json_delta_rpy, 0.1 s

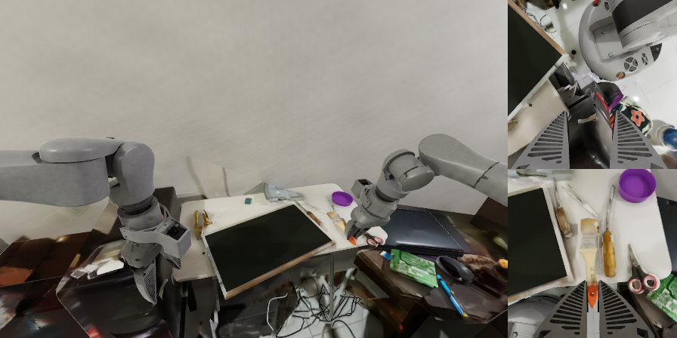R 552 -323 57, 27 4 -96, 15 -99 1, 19. L 348 241 124, 0 0 -100, -94 34 0, 80. Base. Camera 44 27 615, 87 -1 -50, -1 -100 1

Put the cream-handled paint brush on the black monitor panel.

{"right": {"position": {"x": -0.8, "y": 5.3, "z": 1.4}, "rotation": {"roll": 0.2, "pitch": 0.0, "yaw": 0.4}, "grip": 0.00}, "left": {"grip": 0.69}}
